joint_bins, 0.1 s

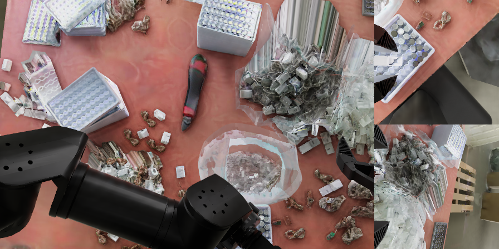R joints 29 -7 -21 -129 3 40 36, 372 -337 174, 78 20 -59, 24 -97 0, 94. L joints -58 7 -113 -104 6 53 -42, 163 -121 52, -20 -20 -96, -72 69 1, 35. Camera 241 -6 956, 17 1 -99, 3 -100 0

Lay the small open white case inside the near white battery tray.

128 128 128 128 128 128 128 255 128 131 134 120 119 134 118 96
